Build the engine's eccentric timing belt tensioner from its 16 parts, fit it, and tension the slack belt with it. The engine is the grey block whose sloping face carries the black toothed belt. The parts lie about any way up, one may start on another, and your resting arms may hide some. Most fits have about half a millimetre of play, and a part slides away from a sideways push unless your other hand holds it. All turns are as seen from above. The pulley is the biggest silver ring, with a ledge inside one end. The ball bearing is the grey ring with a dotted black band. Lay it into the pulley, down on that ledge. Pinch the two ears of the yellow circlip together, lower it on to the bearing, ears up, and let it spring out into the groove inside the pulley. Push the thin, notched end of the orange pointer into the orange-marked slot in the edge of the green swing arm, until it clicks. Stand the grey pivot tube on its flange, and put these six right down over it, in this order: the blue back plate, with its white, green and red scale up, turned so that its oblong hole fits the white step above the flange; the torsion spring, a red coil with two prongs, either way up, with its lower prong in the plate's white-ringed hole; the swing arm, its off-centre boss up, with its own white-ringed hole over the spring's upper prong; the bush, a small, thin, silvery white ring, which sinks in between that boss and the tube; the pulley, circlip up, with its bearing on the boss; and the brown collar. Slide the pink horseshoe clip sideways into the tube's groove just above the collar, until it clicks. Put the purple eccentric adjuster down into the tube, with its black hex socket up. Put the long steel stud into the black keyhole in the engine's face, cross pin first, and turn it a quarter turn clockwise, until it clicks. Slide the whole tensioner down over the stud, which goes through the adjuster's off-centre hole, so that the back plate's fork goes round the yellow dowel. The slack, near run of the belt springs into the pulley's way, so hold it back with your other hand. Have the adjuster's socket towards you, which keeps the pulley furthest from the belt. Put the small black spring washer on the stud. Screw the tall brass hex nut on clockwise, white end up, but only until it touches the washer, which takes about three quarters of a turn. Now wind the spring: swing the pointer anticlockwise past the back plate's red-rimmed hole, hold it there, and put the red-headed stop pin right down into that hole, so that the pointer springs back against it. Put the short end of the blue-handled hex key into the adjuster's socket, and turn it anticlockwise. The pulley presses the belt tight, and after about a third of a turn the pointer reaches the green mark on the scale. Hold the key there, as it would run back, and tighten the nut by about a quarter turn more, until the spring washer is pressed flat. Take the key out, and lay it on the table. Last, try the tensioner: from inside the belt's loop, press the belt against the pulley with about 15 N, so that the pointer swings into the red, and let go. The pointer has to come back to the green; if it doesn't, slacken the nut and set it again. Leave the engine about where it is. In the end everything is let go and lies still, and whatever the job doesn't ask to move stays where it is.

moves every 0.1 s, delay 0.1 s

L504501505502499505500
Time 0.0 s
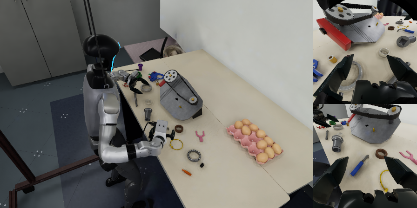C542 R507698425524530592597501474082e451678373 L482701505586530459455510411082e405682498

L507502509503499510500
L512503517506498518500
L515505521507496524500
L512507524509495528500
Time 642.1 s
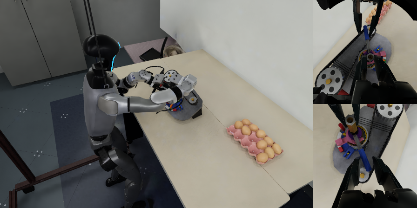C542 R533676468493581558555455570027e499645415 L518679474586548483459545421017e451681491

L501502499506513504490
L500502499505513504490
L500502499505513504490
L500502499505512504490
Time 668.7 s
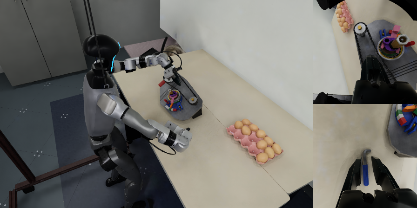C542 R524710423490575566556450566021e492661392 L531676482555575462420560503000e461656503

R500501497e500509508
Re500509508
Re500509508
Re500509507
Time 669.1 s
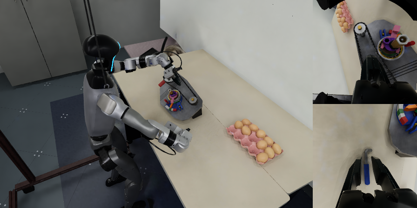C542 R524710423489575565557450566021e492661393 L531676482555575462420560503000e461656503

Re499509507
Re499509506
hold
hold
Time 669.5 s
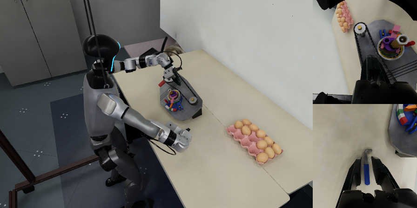C542 R524710423489575565557451566021e493660392 L531676482555575462420560503000e461656503

R501493500
R500486501
R495483504500500502500
R488487508500501505500
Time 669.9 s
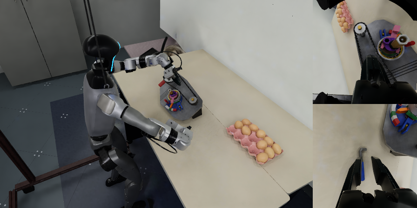C542 R526705423491574567556448565021e493656391 L531676482555575462420560503000e461656503

R484490520503502508500
R482491526504504510500
R482491531505505511500
R483489531506507510500
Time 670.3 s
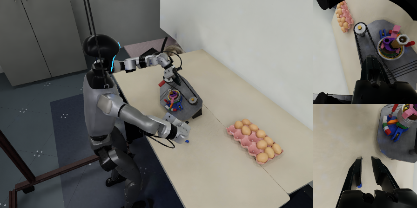C542 R520700431487570570564452560021e492647386 L531676482555575462420560503000e461656503

R486491527505506509500
R488493521504504507500
R494495513503502504500
R498497506
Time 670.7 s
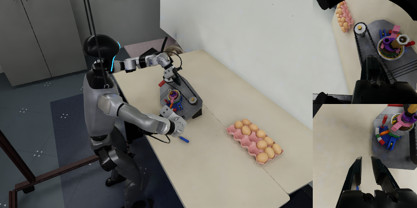C542 R516698438485566574571455555021e491644385 L531676482555575462420560503000e461656503

R500498503
R500498502
R500498502
R500498502
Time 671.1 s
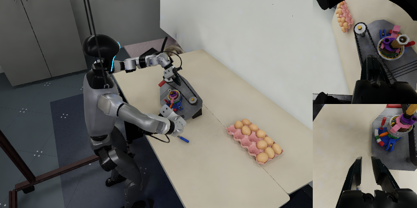C542 R516698438485565574571455554021e491644385 L531676482555575462420560503000e461656503

R501498501
R501498501
R501498501
R500498502
R500498502
R500498502
R501498501
R501498501
R501498501
R500498501
R500498502
R500498501 L503505499
R500499501 L505510499
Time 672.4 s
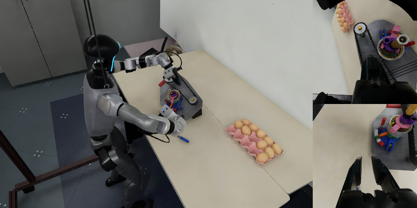C542 R516698438485565574572455554021e491644385 L531676482555574462420560503000e461656503

R500499501 L506514501
R500498502 L506515503
R500498502 L506516504
R500499501 L506517505
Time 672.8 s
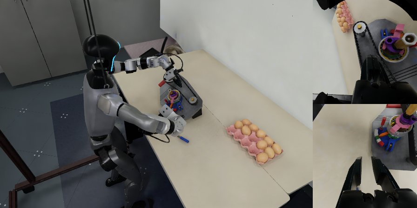C542 R516698438485565574572455554021e491644385 L533680482555574461420561502000e462656502

R501499501 L503514503
R501498501 L500512501
R501499501 L497509498
R500499502 L495508497
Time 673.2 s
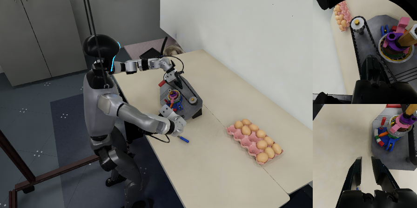C542 R516698438485565574572455554021e491644385 L534683483555574461420561502000e462657501

R500499502 L496505498
R500499502 L498504500
R500499502 L498504500
R500499502 L498505500
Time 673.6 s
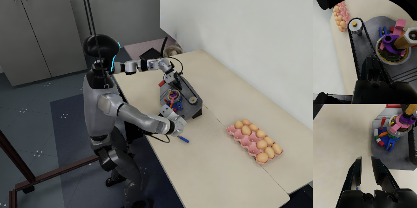C542 R516698438485565574572455554021e491644385 L533684482555574461421561503000e461658502

R500499502 L498505500
R500499502 L498505500
L498505500
L499504501
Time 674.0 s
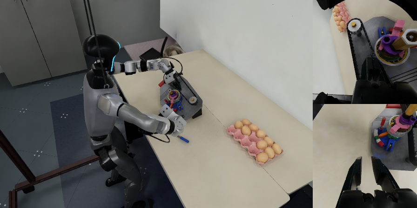C542 R516697439485565574571455554021e491644385 L532684481555574461421561502000e461659502

L499504501
L499504502
L499504502
L499504501
L499504501
L499504501
L499504501
L499504501
L499504501
L499504501
L499504501
L499503501
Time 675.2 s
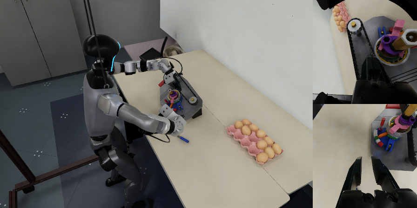C542 R516697439485565575571455554021e491644385 L532684481555574461421561503000e461659502

L499503501
L499503501
L498503500
L497504500
L496505499
L496505499
L496505498
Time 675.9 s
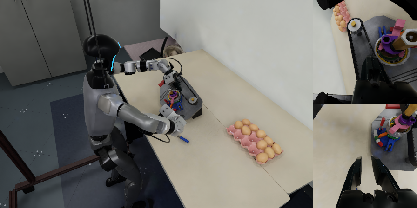C542 R516697439485565575571455554021e491644385 L532684481557573462422562502000e460659502

L495506498
L495507497
L494507497
L494507497
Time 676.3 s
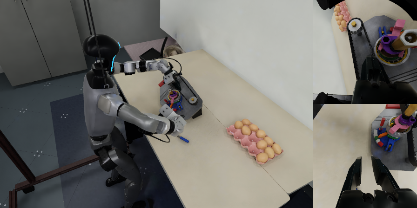C542 R516697439485565575571455554021e491644385 L532684481558573462422563502000e460660503

L495507497500502503500
L495508498500502503500
L495508498500502503500
L495508498500501503500
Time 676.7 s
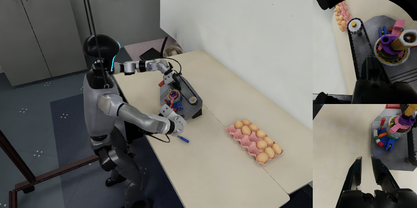C542 R516697439485565575571455554021e491644385 L532684481558572462423563503000e459660503

L495508498500501503500
L495508498500501504500
L495508498500502504500
L495508498500501504500
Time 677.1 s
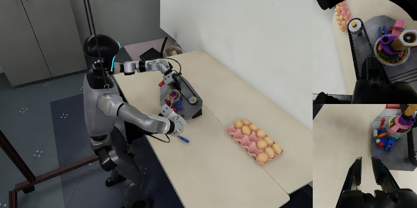C542 R516697439485565575571455554021e491644385 L532684481558572462423564502000e459660503

L495508498500501504500
L495508498500501504500
L495508498500501504500
L495508498500501504500
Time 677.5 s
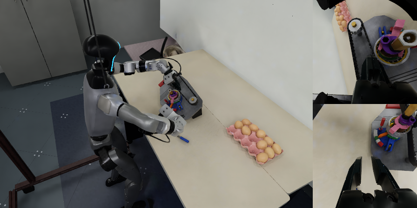C542 R516697439485565575571455554021e491644385 L532684481558572463423564502000e459660503

L495508498500502504500
L496508498500502504500
L496508498500502504500
L495508498500501504500
L495508498500501503500
L495508498500501503500
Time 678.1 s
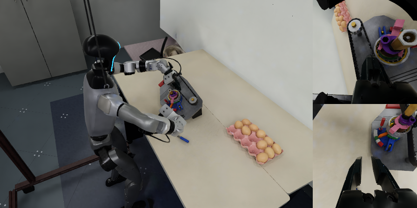C542 R516697439485565575571455554021e491644385 L532684481558572462423563503000e459660503

L496508498500501504500
L496508498500501504500
L495508498500501504500
L495508498500501503500
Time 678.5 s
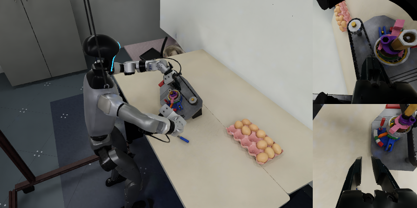C542 R516697439485565575571455554021e491644385 L532684481558572462423563503000e459660503

L495508498500501504500
L496508498500501504500
L496508498500501504500
L495509498500501504500
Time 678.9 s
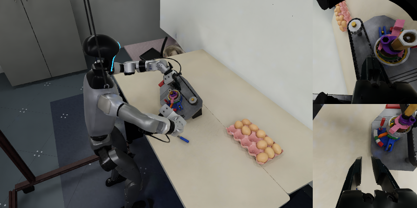C542 R516697439485565575571455554021e491644385 L532684481558572462423563502000e459660503

L495510497500501503500
L495510497500501503500
L494511497500501504500
L494512496500502504500
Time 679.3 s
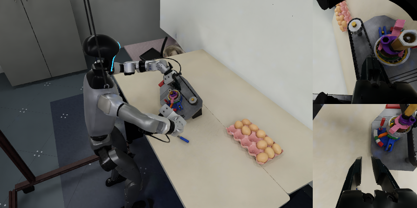C542 R516697439485565575571455554021e491644385 L532684481559572463423564502000e459660503

L493512496500502504500
L493512496500502504500
L493512496500502505500
L493513497500502505500
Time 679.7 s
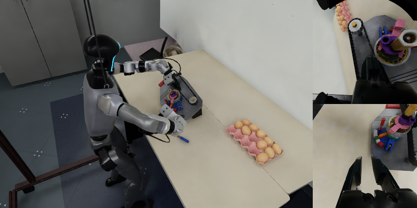C542 R516697439485565575571455554021e491644385 L532684481559571463424565502000e459660503

L494513497500502505500
L494512497500502505500
L494512497500501505500
L493513497500501506500
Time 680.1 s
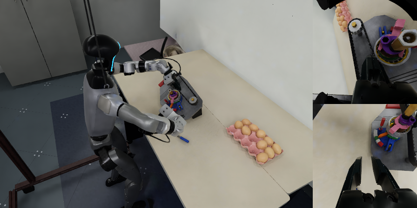C542 R516697439485565575571455554021e491644385 L532684481559571463424565503000e459660503

L493513497500501506500
L493512497500501505500
L493512497500501505500
L493512497500502505500
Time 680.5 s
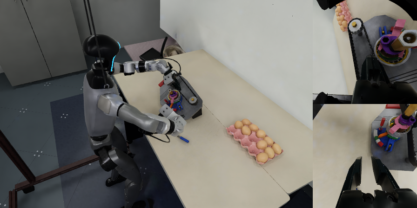C542 R516697439485565575571455554021e491644385 L532684481560571463424565502000e459660503

L493512497500502505500
L494512497500502505500
L494512497500502505500
L493513497500502506500
L493512497500502506500
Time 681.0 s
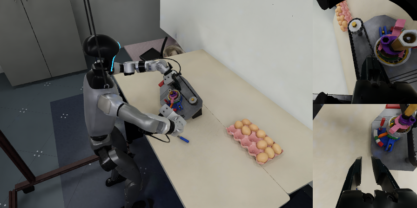C542 R516697439485565575571455554021e491644385 L532684481560571463424565502000e459660503

L493512497500502506500
L496510499500502505500
L499507500500501505500
L501505502500501505500
